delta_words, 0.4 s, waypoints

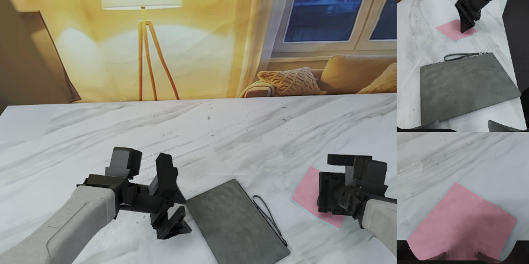R 342 681 403, 4 72 70, 100 1 -6, 47. L -45 612 334, 84 51 16, 19 -2 -98, 74. Camera 696, -1 70 71, 100 2 0

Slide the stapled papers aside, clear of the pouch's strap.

R right 37 down 5 near 63 tipnear 4 ccw 1 open 2 L right 8 down 1 away 3 tipaway 0
